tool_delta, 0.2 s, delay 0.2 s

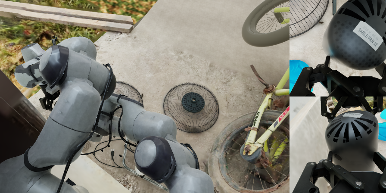R -362 1034 482, -83 42 36, 51 33 79, 86. L -433 1039 534, 18 91 -38, -49 -26 -84, 88. Camera 1141, 0 87 50, 100 0 0

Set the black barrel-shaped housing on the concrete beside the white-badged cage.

R508497510502503497499 L506500509500505502500
